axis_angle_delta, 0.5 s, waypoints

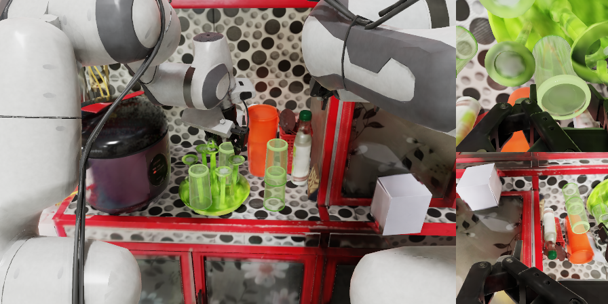R 354 -177 407, 49 0 -87, 2 100 2, 87. L 652 56 124, 18 -10 -98, 49 87 0, 53. Camera -308 -6 738, 84 6 -54, 5 -100 -2

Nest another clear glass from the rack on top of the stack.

right gripper: 8.7
left position: -0.5 -0.1 16.3; rotation: 0.12 0.17 0.98 0.7; gripper: 1.2
